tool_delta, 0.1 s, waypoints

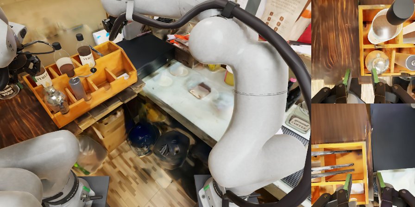R -202 430 857, -27 92 29, 73 0 68, 45. L -470 433 491, -24 94 24, 72 1 69, 38. Camera 683, 0 75 66, 100 0 0

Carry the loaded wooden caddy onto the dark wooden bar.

R498500482500499500532 L501501479499500501532
